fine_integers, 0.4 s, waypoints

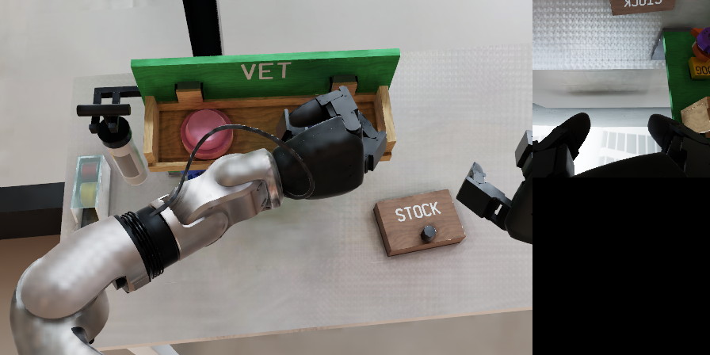R 297 -228 232, 79 -1 -61, 1 100 0, 55, tips -14 49 130, -16 114 128, -47 42 59. L 376 -50 246, 92 -23 -33, -25 -97 -3, 35, tips 8 62 125, 9 105 132, 45 42 55. Camera 51 56 776, 43 -4 -90, -10 -100 0
29701,-22766,23226,177,22325,-31,5541,-1425,4923,12994,-1608,11426,12758,-4748,4208,5914,37565,-5022,24590,24447,-3309,17396,3521,786,6195,12518,887,10549,13214,4510,4180,5549

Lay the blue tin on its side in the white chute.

29700,-22761,23198,176,22329,-33,6020,-1422,4941,12994,-1592,11363,12755,-4747,4208,5908,36435,-4285,26670,24660,-2869,16812,1368,786,6195,12518,887,10550,13214,4509,4180,5547
